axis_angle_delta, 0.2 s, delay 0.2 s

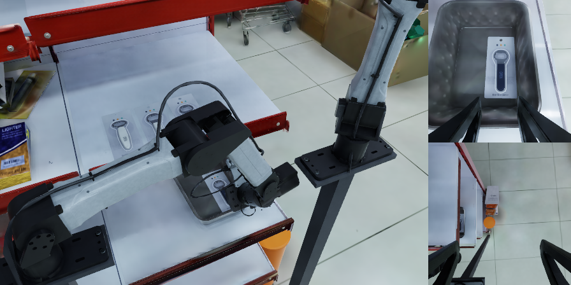R 277 -481 647, 46 0 -89, 0 -100 0, 98. L 180 -141 98, 68 2 -73, 4 -100 0, 45. Camera -377 169 915, 66 -29 -70, -40 -92 0

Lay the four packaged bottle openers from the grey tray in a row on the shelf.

right position: 0.0 0.0 0.0
left position: 1.0 -0.4 -0.9; rotation: 0.91 0.35 -0.21 1.1; gripper: 4.6
